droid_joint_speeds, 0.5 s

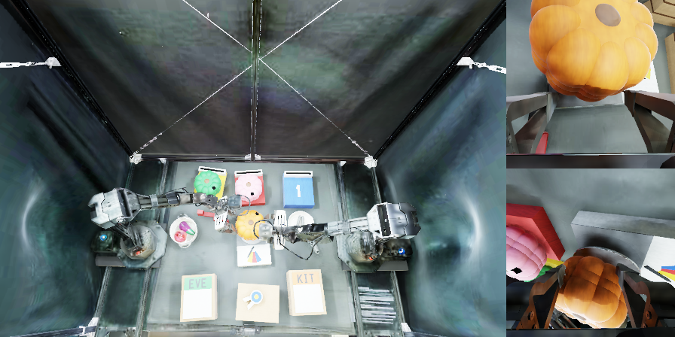R joints -1 0 41 -62 20 50, 69 -55 94, 31 59 -74, -94 6 -34, 62. L joints 25 2 37 -62 34 66, 74 67 96, -26 -63 -73, -94 1 33, 65. Camera -227 4 1244, 44 0 -90, 1 -100 1

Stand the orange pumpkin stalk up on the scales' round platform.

[0.00, 0.00, -0.01, 0.03, 0.00, -0.04, 0.05, 0.00, 0.00, 0.00, 0.00, 0.00, 0.00, 0.00]
